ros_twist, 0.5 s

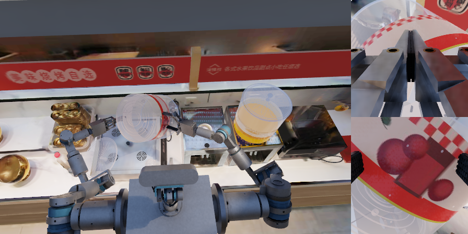R 552 19 553, 56 77 -30, -29 -16 -94, 93. L 639 284 471, 58 -77 -26, 37 -4 93, 0. Camera -159 -5 1613, 56 -3 -82, -6 -100 0

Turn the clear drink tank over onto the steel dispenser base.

right_twist: {linear: {x: -0.022, y: -0.049, z: 0.024}, angular: {x: -0.16, y: -0.31, z: 0.32}}
right_gripper: {position: 0.093}
left_twist: {linear: {x: -0.022, y: -0.049, z: 0.022}, angular: {x: -0.05, y: -0.03, z: -0.05}}
left_gripper: {position: 0.000}
